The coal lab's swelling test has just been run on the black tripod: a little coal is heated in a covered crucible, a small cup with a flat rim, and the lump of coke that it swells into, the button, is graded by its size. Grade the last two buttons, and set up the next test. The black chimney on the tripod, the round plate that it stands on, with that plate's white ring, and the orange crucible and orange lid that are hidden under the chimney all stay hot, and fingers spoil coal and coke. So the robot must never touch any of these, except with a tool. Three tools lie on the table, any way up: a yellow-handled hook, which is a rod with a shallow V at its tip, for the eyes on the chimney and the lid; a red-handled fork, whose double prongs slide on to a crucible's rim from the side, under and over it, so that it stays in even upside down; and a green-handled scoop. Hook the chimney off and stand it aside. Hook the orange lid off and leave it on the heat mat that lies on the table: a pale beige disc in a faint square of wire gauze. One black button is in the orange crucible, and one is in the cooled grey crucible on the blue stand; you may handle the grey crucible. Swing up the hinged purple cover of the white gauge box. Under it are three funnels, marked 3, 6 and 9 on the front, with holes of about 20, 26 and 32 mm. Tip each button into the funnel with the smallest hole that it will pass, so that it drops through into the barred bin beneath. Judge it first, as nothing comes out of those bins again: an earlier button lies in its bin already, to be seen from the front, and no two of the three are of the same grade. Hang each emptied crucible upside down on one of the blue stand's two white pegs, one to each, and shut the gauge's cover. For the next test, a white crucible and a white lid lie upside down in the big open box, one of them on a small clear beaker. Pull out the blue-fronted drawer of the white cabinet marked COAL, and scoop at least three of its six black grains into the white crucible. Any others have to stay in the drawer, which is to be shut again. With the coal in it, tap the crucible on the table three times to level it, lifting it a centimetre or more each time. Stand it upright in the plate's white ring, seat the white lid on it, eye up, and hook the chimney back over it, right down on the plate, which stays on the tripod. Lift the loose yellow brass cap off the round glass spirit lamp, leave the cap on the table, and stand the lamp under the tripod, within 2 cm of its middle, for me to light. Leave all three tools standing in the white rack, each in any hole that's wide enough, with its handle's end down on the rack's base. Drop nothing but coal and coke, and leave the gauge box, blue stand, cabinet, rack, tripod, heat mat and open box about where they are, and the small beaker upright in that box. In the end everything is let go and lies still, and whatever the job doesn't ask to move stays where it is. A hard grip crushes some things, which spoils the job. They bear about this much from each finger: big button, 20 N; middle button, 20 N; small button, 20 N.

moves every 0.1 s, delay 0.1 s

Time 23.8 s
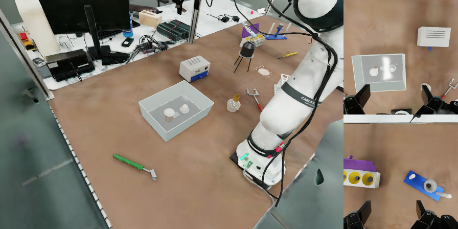C549 R741613652481596522576501565080e807526535 L522577459505600500580496560089e594527370

R494518516504478491500
R492523521504474490500
R489526526505472490500
R487525530505472491500
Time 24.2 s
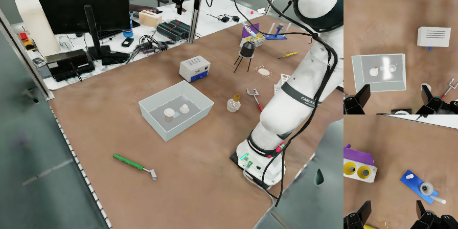C549 R742617653486597522561491579080e806527537 L522577459505600500580496560089e594527370

R486525532505472491500
R486524531505472491500
R487523530506471490500
R488523529507471490500
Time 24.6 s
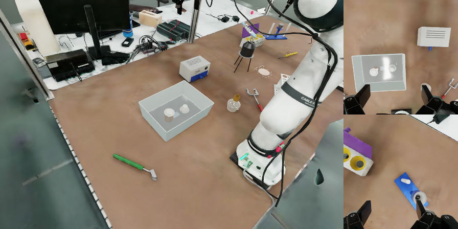C549 R740623658490597523541483590080e803528542 L522577459505600500580496560089e594527370

R489523527507472490500
R490523526507472490500
R492522524508473489500
R493522523509473489500
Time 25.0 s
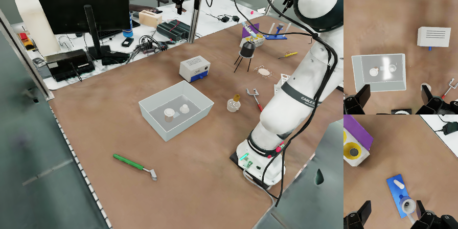C549 R739629662494596527514474595080e800530547 L522577459505600500580496560089e594527370

R494523521509473489500
R496524518509473489500
R498525515509474488500
R500525513510474488500
